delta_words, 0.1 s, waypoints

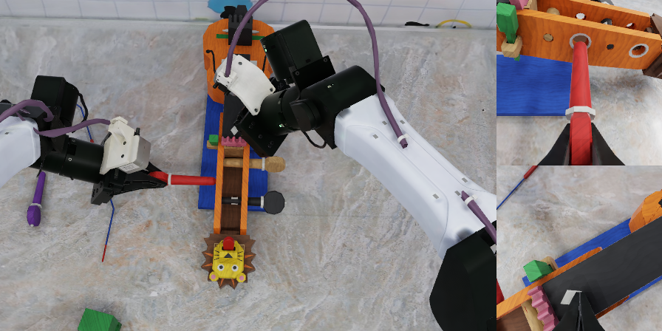R 5 689 431, -51 80 31, 53 1 85, 0. L -120 741 364, 87 49 -2, -3 2 -100, 11. Camera 841, 2 88 47, 100 -2 0

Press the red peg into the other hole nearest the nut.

R right 12 down 24 near 14 tipnear 2 tipright 2 L right 3 tipaway 0 close 11
